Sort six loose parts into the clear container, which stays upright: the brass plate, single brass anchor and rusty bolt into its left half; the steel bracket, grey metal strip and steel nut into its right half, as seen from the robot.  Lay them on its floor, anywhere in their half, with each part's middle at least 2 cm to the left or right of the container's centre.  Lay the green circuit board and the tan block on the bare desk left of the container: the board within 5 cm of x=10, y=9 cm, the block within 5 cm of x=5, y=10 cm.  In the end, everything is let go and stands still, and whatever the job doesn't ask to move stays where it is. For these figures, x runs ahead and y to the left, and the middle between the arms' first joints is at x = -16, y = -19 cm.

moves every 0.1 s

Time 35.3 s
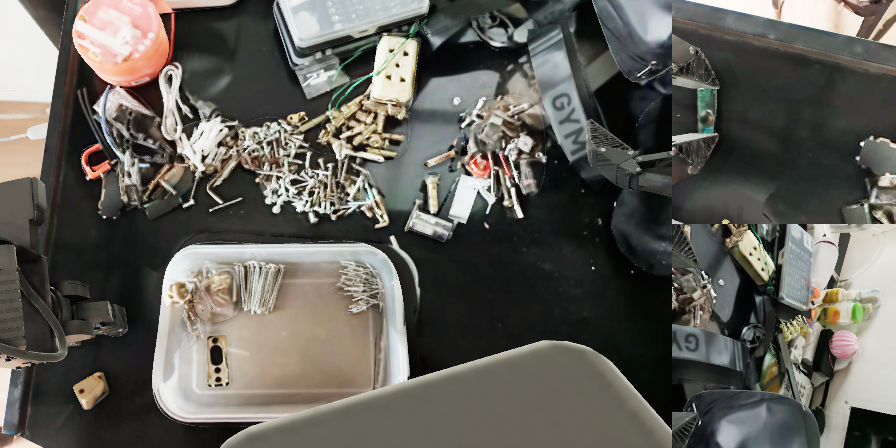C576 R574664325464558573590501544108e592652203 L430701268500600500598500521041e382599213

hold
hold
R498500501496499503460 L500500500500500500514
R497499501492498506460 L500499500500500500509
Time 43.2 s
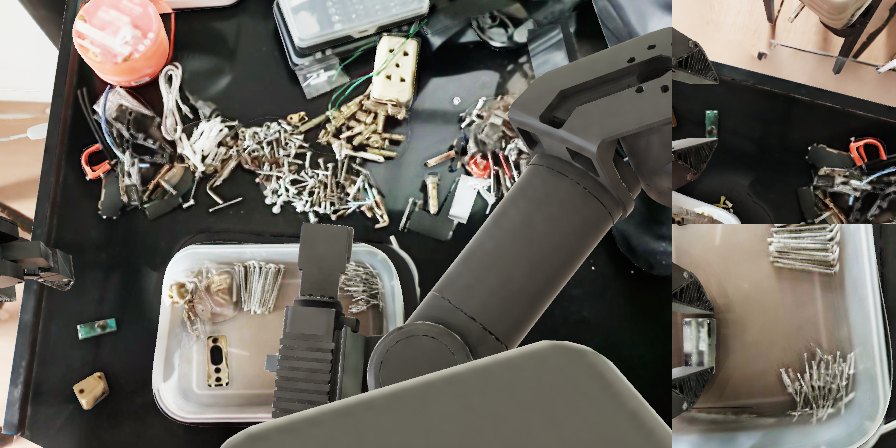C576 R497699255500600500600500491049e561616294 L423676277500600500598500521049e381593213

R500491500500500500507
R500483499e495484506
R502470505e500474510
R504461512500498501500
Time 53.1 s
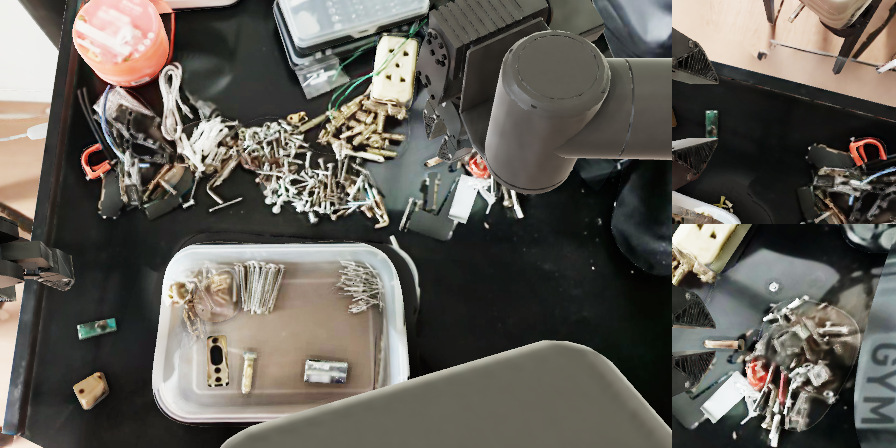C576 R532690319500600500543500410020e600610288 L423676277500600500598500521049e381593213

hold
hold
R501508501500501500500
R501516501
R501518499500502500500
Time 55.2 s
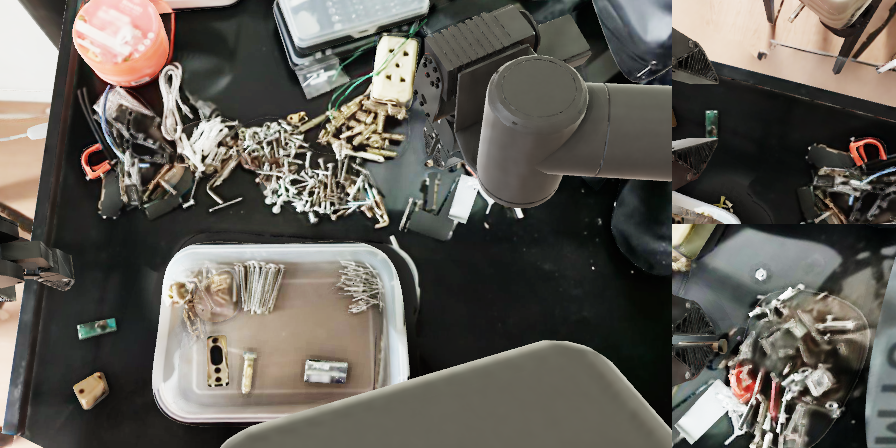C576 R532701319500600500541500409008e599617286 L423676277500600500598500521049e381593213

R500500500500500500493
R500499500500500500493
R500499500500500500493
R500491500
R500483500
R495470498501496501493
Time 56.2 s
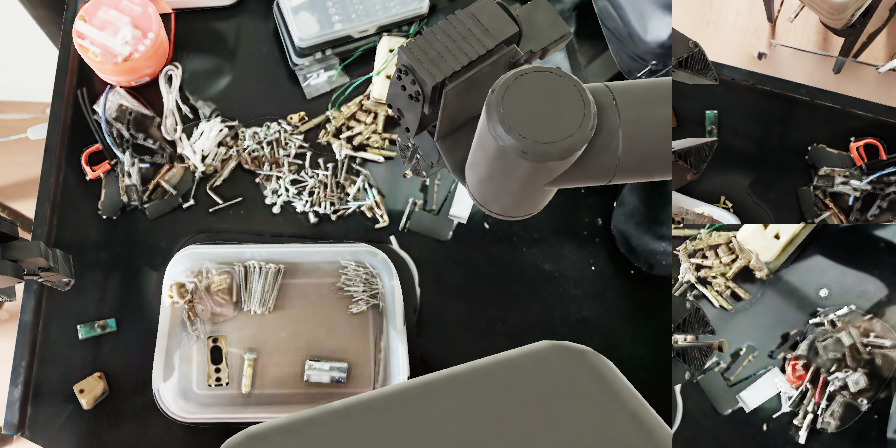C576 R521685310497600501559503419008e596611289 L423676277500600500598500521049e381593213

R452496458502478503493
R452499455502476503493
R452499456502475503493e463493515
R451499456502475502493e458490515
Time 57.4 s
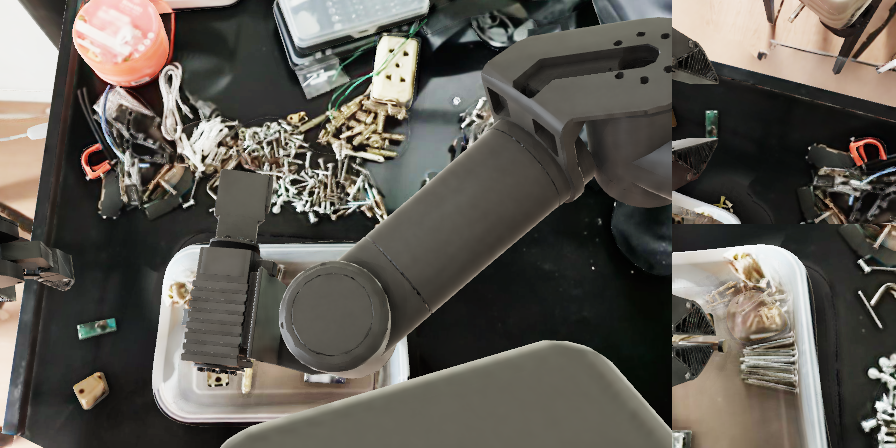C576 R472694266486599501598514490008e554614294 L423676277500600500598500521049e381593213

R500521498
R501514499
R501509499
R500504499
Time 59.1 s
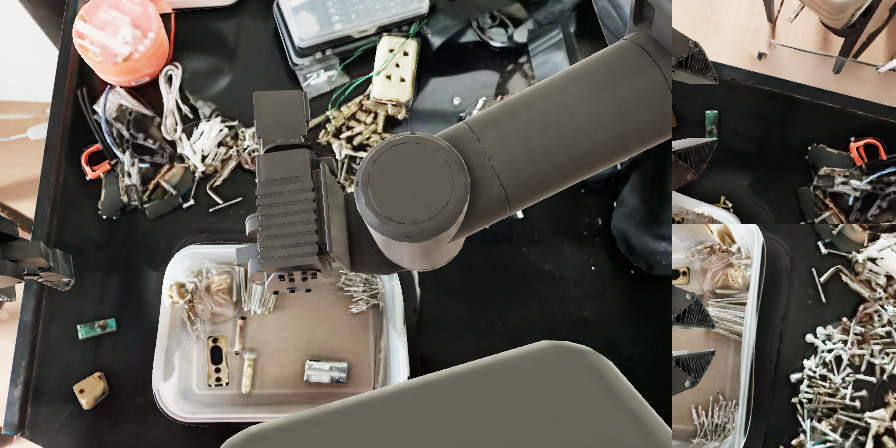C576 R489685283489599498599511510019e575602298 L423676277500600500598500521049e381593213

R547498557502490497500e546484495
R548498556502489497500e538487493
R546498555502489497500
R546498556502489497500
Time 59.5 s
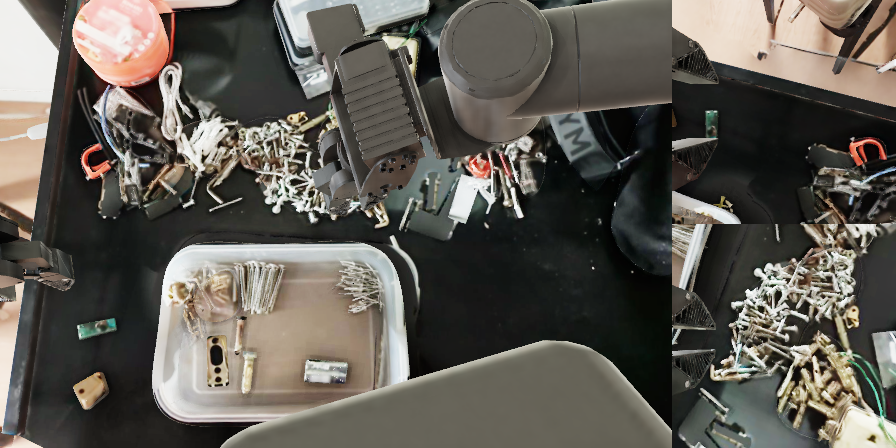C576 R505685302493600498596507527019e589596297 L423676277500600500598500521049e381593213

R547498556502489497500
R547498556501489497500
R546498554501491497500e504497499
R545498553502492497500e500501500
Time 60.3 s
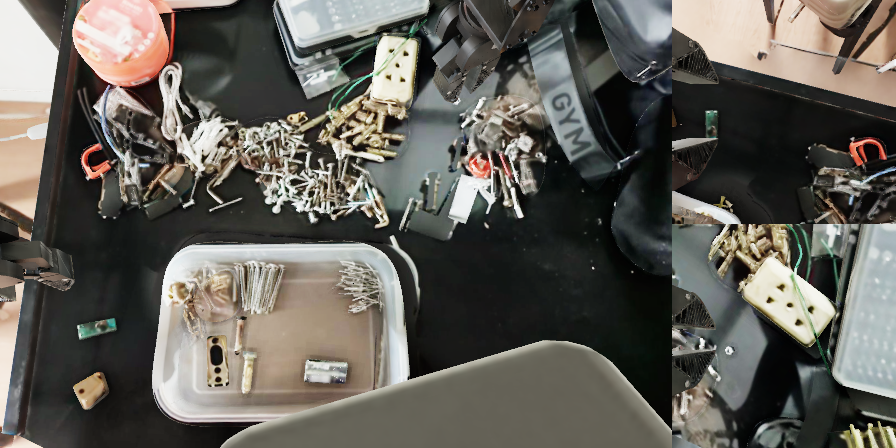C576 R537687338500600500586500551019e591592297 L423676277500600500598500521049e381593213

R504509507
R501507502500499500500
R499503500
hold
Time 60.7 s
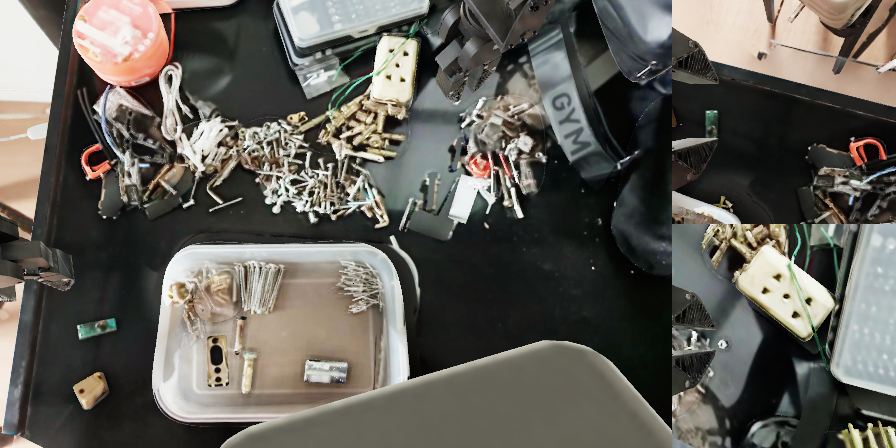C576 R538690339501600499586500552019e589594297 L423676277500600500598500521049e381593213

hold
hold
R499509501
R499516501
R499517499
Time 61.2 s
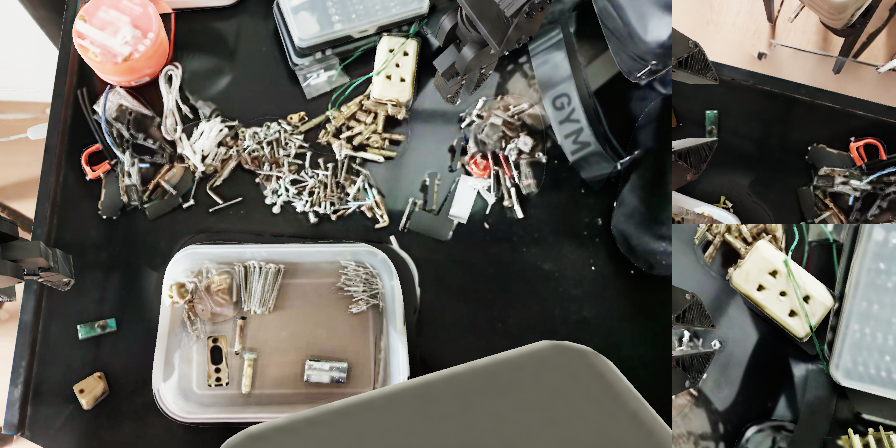C576 R538693339500600500586500552019e588595297 L423676277500600500598500521049e381593213

R499510500
R499508500
R500509501
R500509500
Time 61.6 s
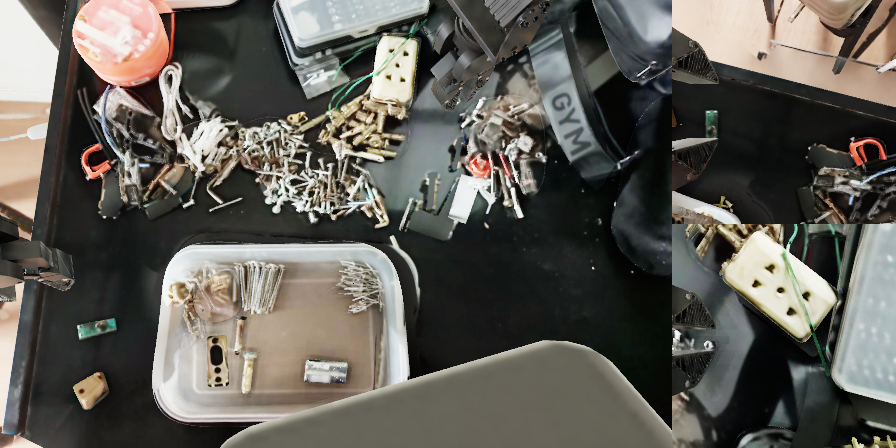C576 R538697339500600499586500552019e587597297 L423676277500600500598500521049e381593213

R500507500
R499507500
R499506500
R499505500
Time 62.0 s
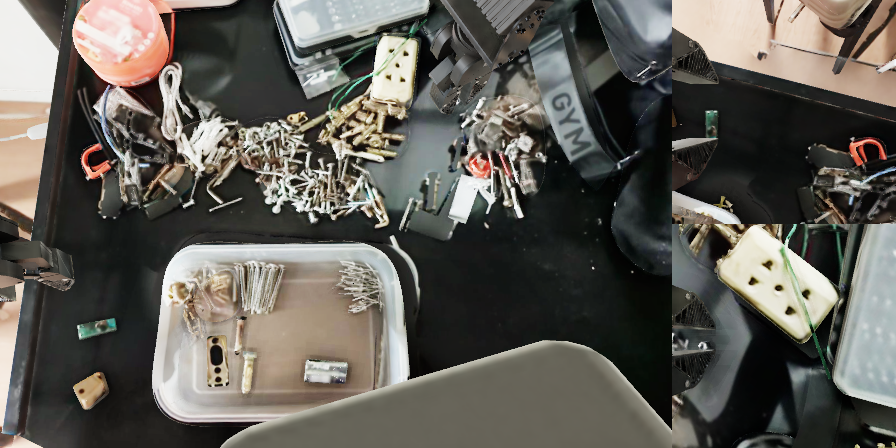C576 R537699339500600499586500552019e587598297 L423676277500600500598500521049e381593213

R500505500
R500504500
hold
hold
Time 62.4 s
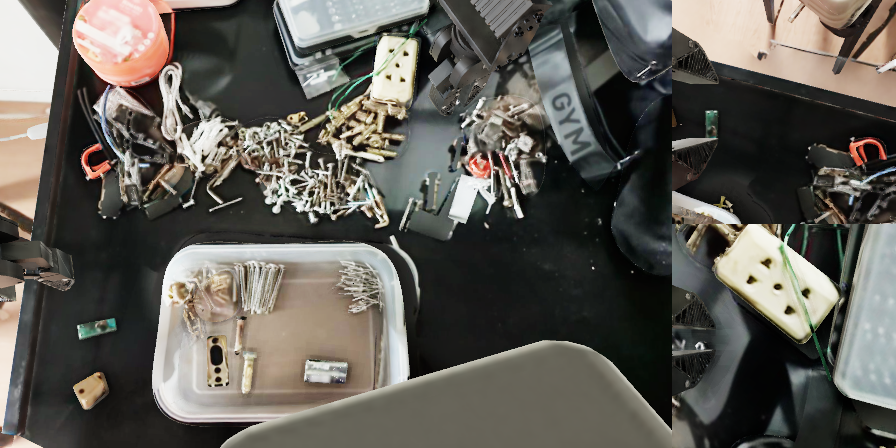C576 R537701339500600499586500552019e587599297 L423676277500600500598500521049e381593213

hold
R500500500500500500481
R500500500500500500481
R500500500500500500488
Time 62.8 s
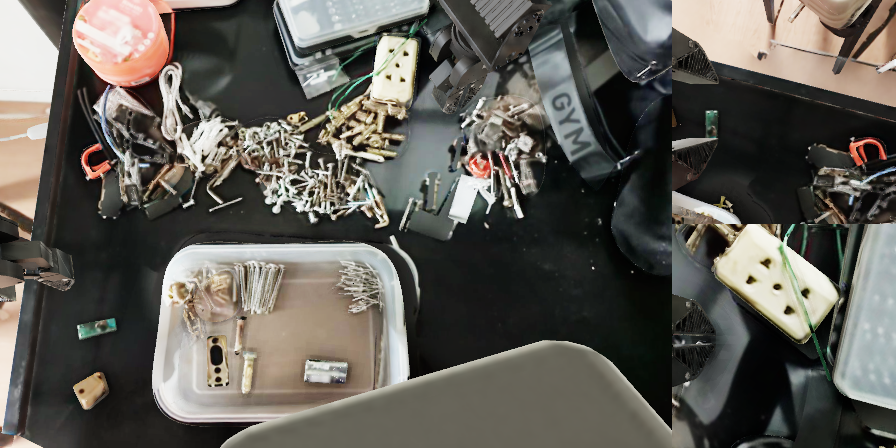C576 R537701339500600499586500552008e587599297 L423676277500600500598500521049e381593213

R500500500500500500492
R500500500500500500492
R500500500500500500492
R500491500
R500482500
R498468496501502500492
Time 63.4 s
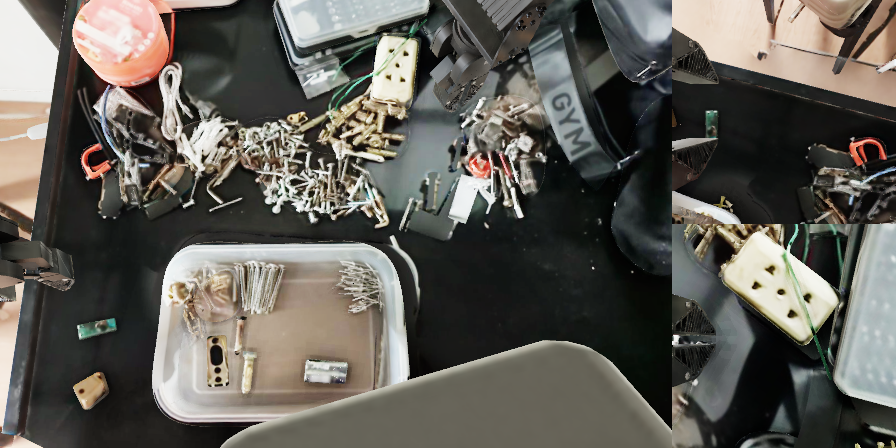C576 R537696338500600499586500551008e588597297 L423676277500600500598500521049e381593213

R495459490501504500492
R485467471501505500492
R477479454501506500492
R474492441499507500492
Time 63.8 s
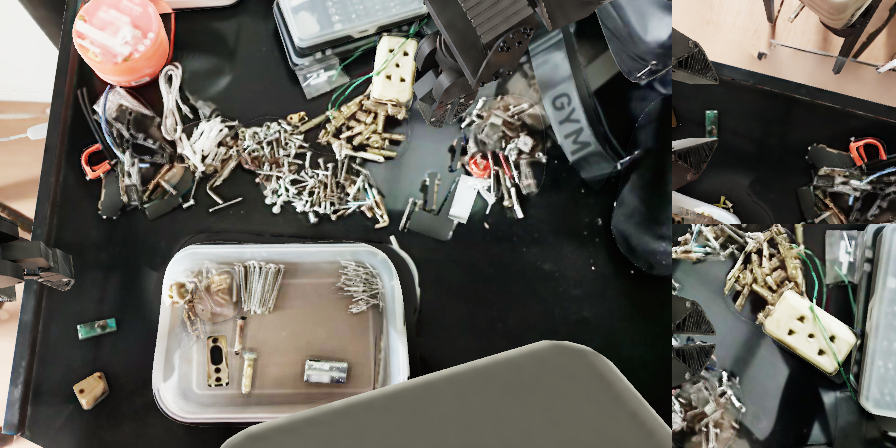C576 R531685328500600500590500543008e595593295 L423676277500600500598500521049e381593213

R474497440499508500492e515513491
R473501437499508500492e508517493
R470501436499508501492
R471500437499508501492
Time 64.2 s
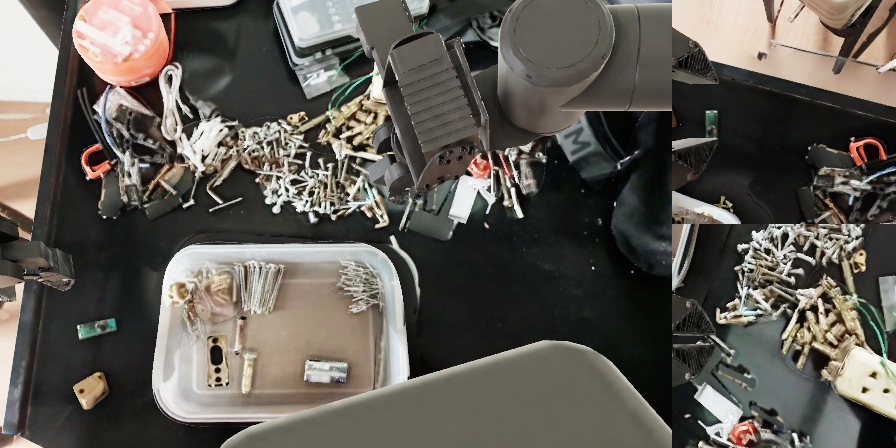C576 R519684302501600500596499528008e597599293 L423676277500600500598500521049e381593213

R471499437499508501492
R471500436499508501492
R471500435499507500492e466514509
R473508438499506500492e458514510
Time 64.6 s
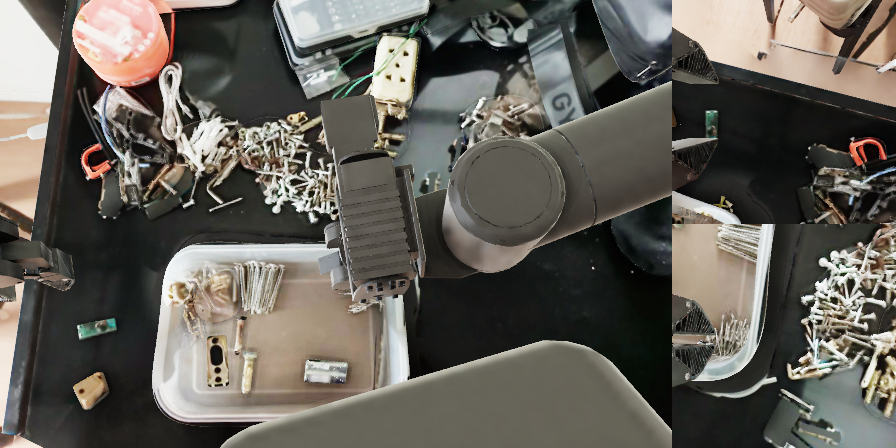C576 R507685277500600500599500514008e588607294 L423676277500600500598500521049e381593213

R476514445500505500492
R486524461499503499492
R493531475498501499492
R498528491e486501502
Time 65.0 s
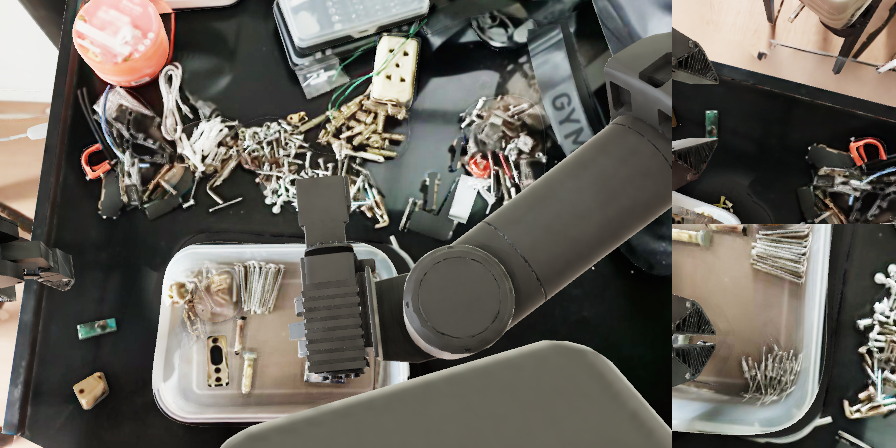C576 R501693265500600500600500509008e576614294 L423676277500600500598500521049e381593213

R501522495e489493504
R502512502
R502508501
R500503501
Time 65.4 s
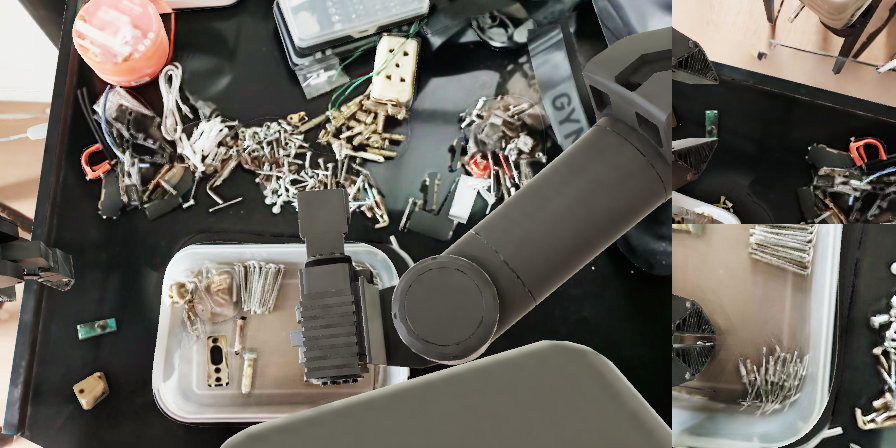C576 R501700264500600500600500509008e573613295 L423676277500600500598500521049e381593213

Re497493503
Re497493503
hold
hold
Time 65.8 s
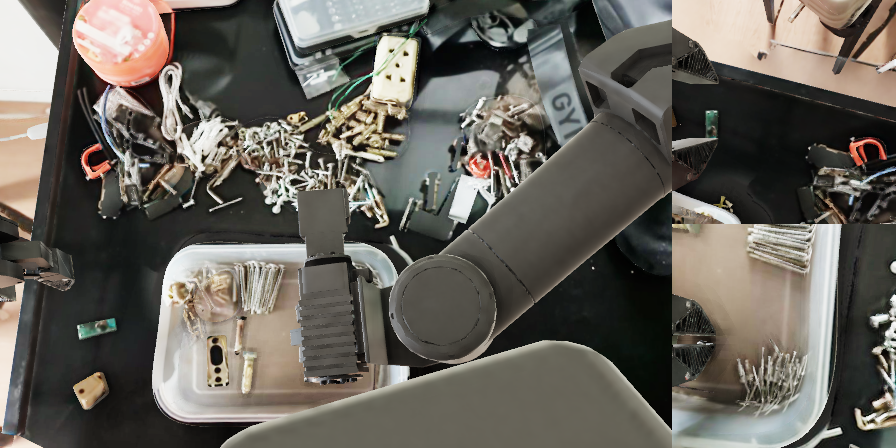C576 R501700264500600500600500509008e572612296 L423676277500600500598500521049e381593213

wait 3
R500500500500501500515
R500500500500501500515
R500491500500500500512
R500482499500500500505e497481507
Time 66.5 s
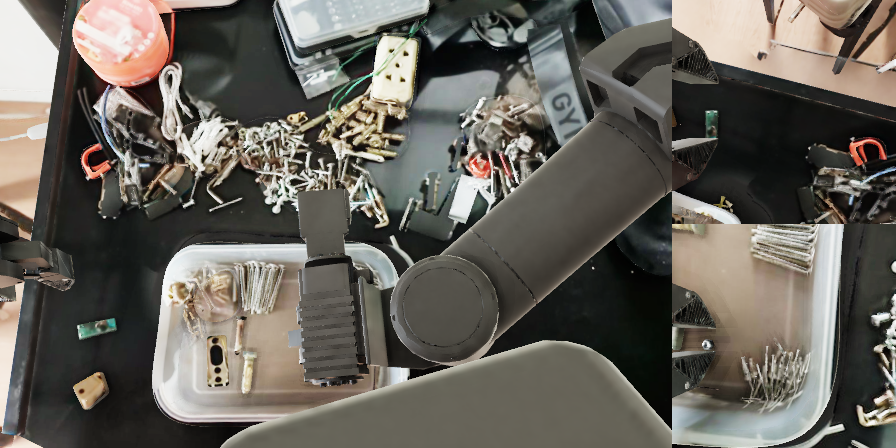C576 R501698263501600499600499508021e573610296 L423676277500600500598500521049e381593213

R505468508500503501500e507471508
R511459517501505501500
R526469535501510501500
R537483547501513501500
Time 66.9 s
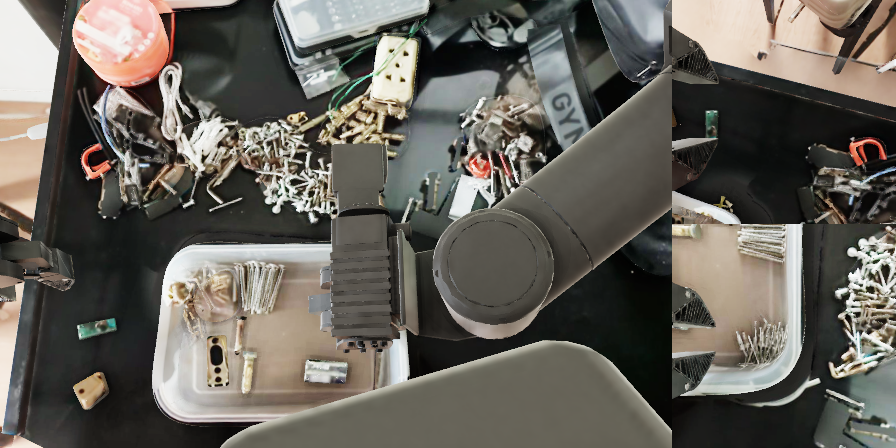C576 R509686272500600499600500499022e583600297 L423676277500600500598500521049e381593213

R544493553501516500500
R544497553501516500500
R544499553501516500500
R544499552501515500500
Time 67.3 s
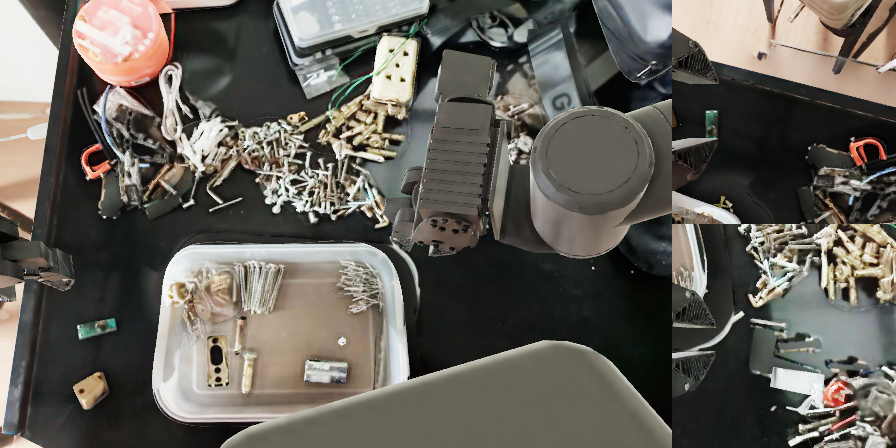C576 R527685292500600499597500478022e605594290 L423676277500600500598500521049e381593213

R537501544501512500500
R530504536501509500500e522503483
R520508524500505500500e513508489
R515513515499504499500
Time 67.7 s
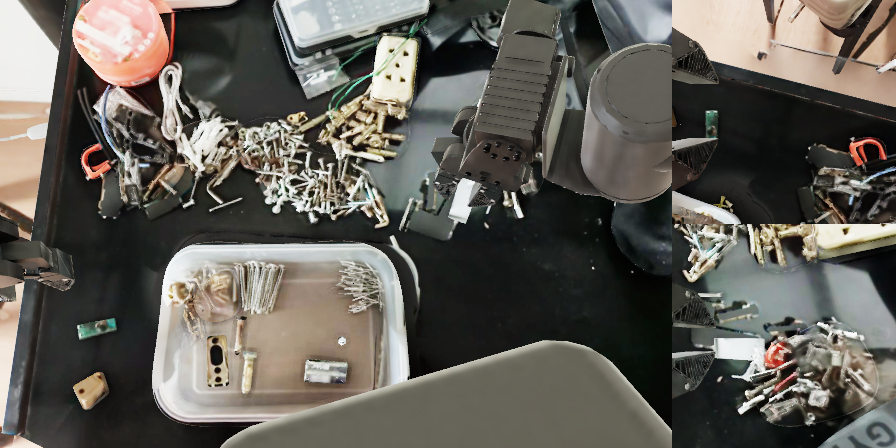C576 R536686304500600500595500468022e613594284 L423676277500600500598500521049e381593213

R507511507
R504508503500502500500
R502505500
R502503501
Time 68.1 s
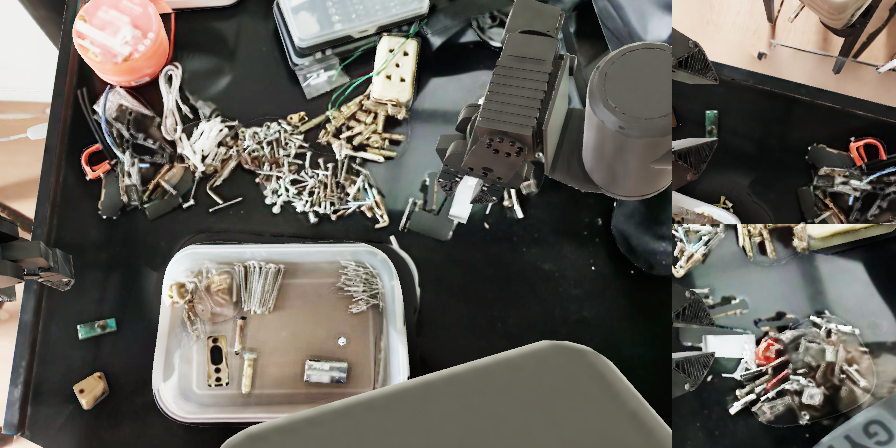C576 R538689305500600499594500466022e613595284 L423676277500600500598500521049e381593213

R502502501
R502501501
R501501500
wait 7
R501510500500500500508
R501517500500499500508
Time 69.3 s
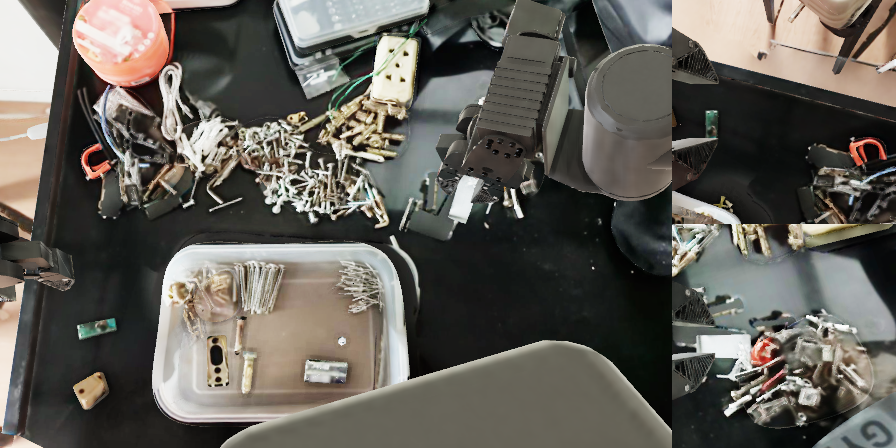C576 R538691306499600500594501466024e613596283 L423676277500600500598500521049e381593213

R500518497500499500506
R499512498
R500510498
R500509499
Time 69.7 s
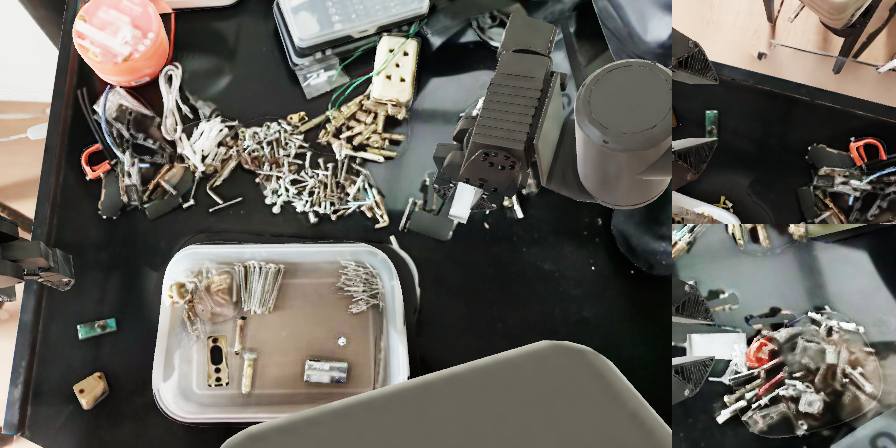C576 R538696306499600500594501466029e612598284 L423676277500600500598500521049e381593213

R500509499
R500508499e499510499
R500507499e499510498
R499506498
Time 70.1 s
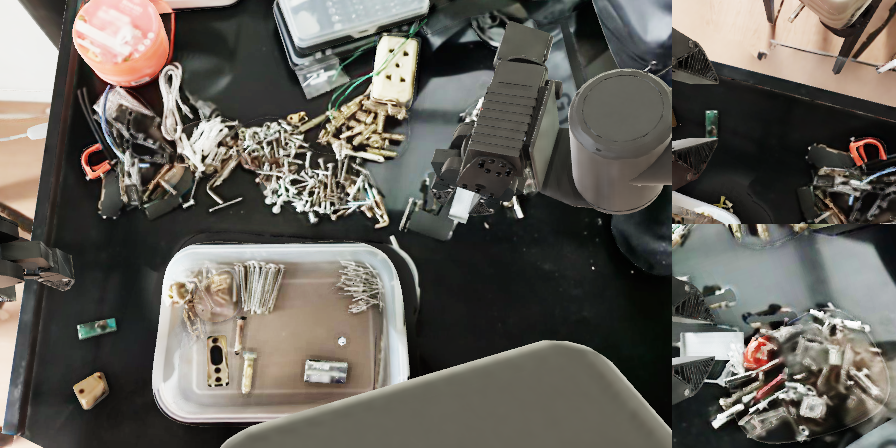C576 R538700305500600500594500466029e612601283 L423676277500600500598500521049e381593213

R500505500
R499505501
R499503500
R499502499
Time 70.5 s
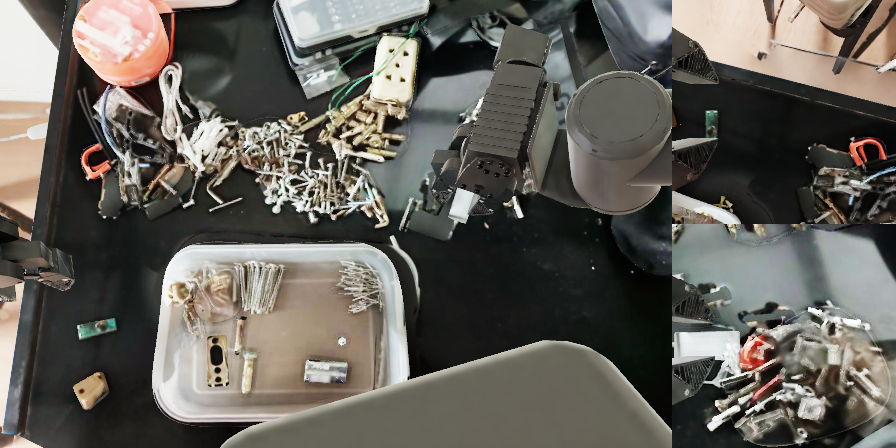C576 R538701306500600500594500466029e612601283 L423676277500600500598500521049e381593213

hold
hold
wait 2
R499500499499500500470
R499500499499500500470
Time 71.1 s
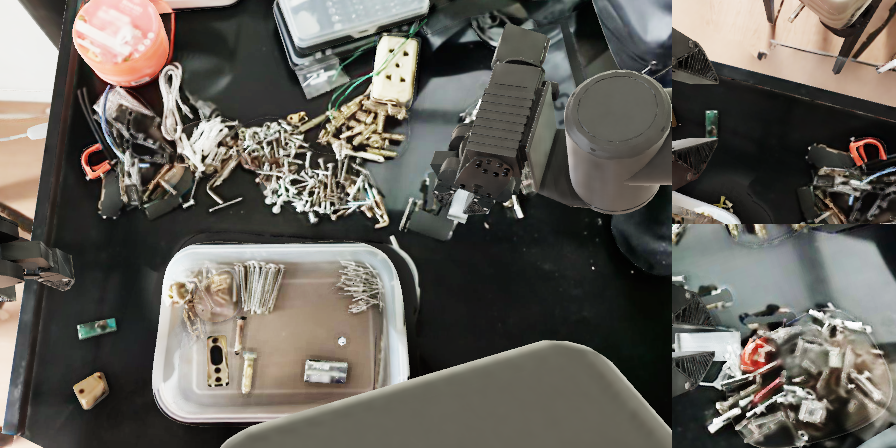C576 R538701306499600500594501466020e611602284 L423676277500600500598500521049e381593213

R501500500500500499480
R501500499500500499481
R501500499500500500481
R501500500500500500481
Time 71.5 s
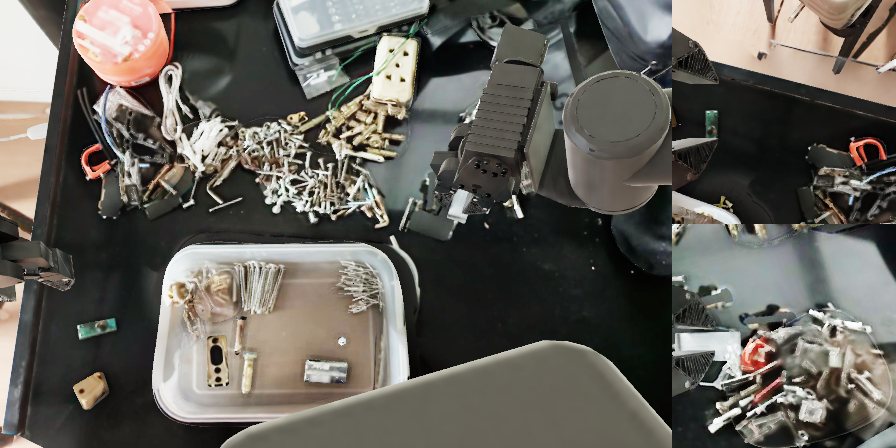C576 R538701306500600500594500466019e611601284 L423676277500600500598500521049e381593213

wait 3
R501491499
R501482499
R494468498500498500490
R488458496501497501490
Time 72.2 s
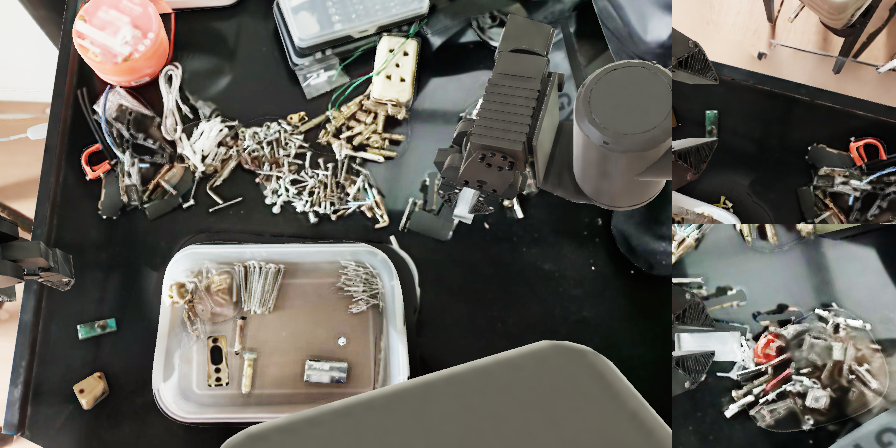C576 R538695304501600498594498467019e612599283 L423676277500600500598500521049e381593213

R469464485501495501490
R456474473501494501490
R446487463500491501490e461515522
R445495462500491501490e453518522
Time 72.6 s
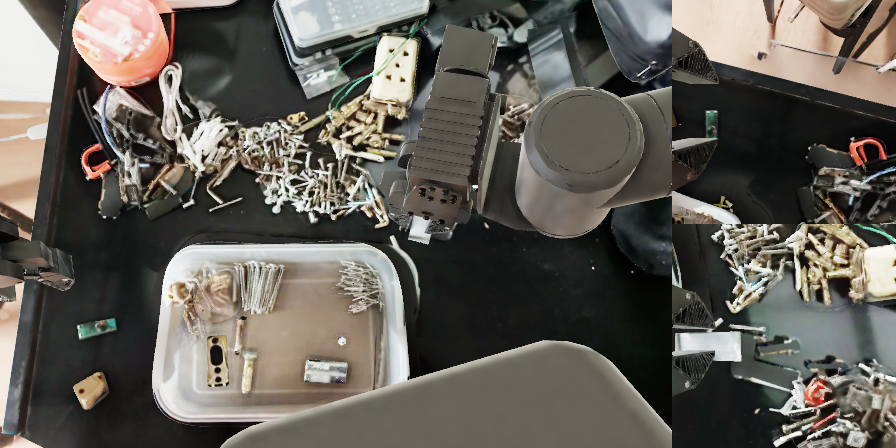C576 R521684293501600500597499475019e601600290 L423676277500600500598500521049e381593213

R444499459499491501490
R445499460500491501490
R450508463500492501490
R455518465499493500490
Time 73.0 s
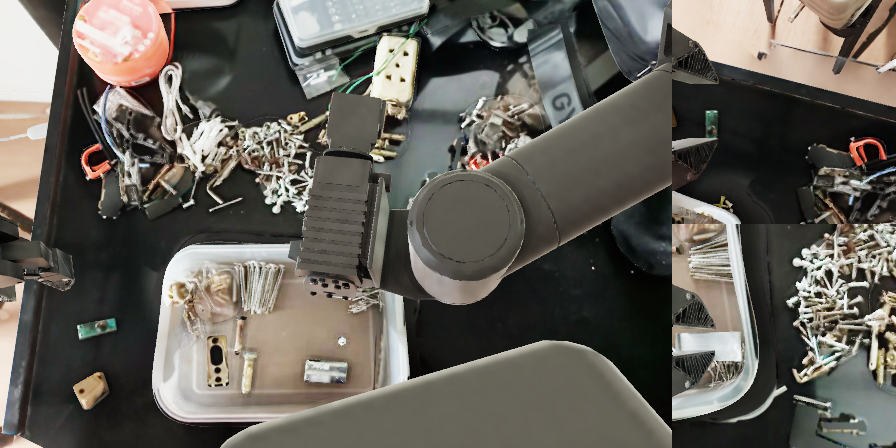C576 R502685280499600501599501485019e581606296 L423676277500600500598500521049e381593213

R472527477499495499490e458507504
R485531487499496499490e474504501
R497525498
R499520499
